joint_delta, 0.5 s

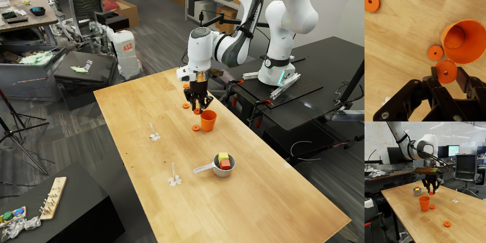R joints 4 21 6 -127 -4 148 -14, 541 100 126, -1 0 -100, -45 89 1, 36. Camera 935 747 755, -32 -66 -68, -89 45 -1

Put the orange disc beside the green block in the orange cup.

R526460499399495564558464
